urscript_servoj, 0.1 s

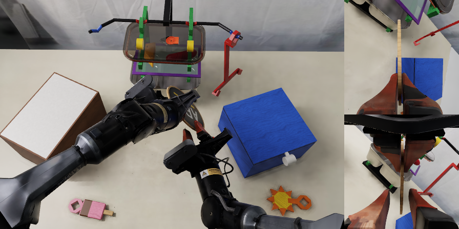R joints 59 90 -33 62 -52 -71, 317 -71 197, 95 21 -24, 32 -73 61, 29. L joints -42 100 -84 6 38 -78, 352 -38 222, 53 -40 -75, 31 -73 61, 4. Camera -20 -20 849, 50 0 -86, 1 -100 0
servoj([1.0221, 1.5663, -0.5692, 1.0776, -0.9113, -1.2375]) # right
rq_move(184) # right
servoj([-0.7297, 1.7387, -1.4732, 0.1005, 0.6695, -1.3568]) # left
rq_move(245) # left

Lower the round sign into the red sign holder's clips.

servoj([0.9886, 1.5903, -0.5879, 1.0430, -0.8914, -1.2166]) # right
rq_move(180) # right
rq_move(255) # left
